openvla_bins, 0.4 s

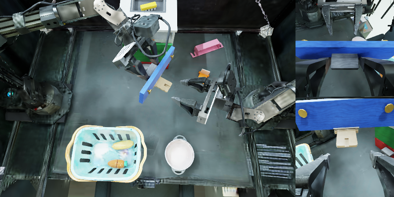R 99 -25 550, -88 -34 32, 46 -74 49, 63. L 13 -84 533, 61 66 43, -48 74 -46, 50. Camera 777, -1 -34 -94

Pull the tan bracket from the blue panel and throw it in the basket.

128 128 128 128 128 128 254 128 128 128 127 128 129 30
